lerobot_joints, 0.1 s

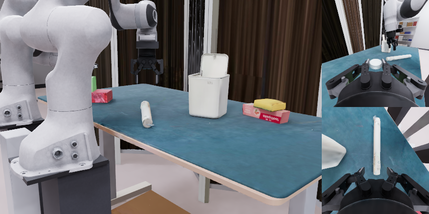R joints 23 22 13 -112 -10 121 120, 466 63 131, -13 -17 -98, -83 55 1, 73. L joints -1 21 58 -147 -81 79 118, 377 395 175, 66 -73 -18, -74 -67 0, 37. Camera -300 -1021 324, 60 77 -22, 79 -61 0
{"right_j1.pos": 22.6, "right_j2.pos": 21.9, "right_j3.pos": 13.3, "right_j4.pos": -112.1, "right_j5.pos": -9.9, "right_j6.pos": 121.1, "right_j7.pos": 120.1, "right_grip.pos": 86, "left_j1.pos": -1.5, "left_j2.pos": 21.4, "left_j3.pos": 58.1, "left_j4.pos": -147.0, "left_j5.pos": -81.1, "left_j6.pos": 78.6, "left_j7.pos": 117.6, "left_grip.pos": 43}

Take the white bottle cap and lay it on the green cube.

{"right_j1.pos": 24.0, "right_j2.pos": 24.7, "right_j3.pos": 12.5, "right_j4.pos": -111.0, "right_j5.pos": -12.3, "right_j6.pos": 119.1, "right_j7.pos": 121.8, "right_grip.pos": 85, "left_j1.pos": 5.3, "left_j2.pos": 29.9, "left_j3.pos": 54.2, "left_j4.pos": -140.3, "left_j5.pos": -78.8, "left_j6.pos": 71.8, "left_j7.pos": 120.5, "left_grip.pos": 0}
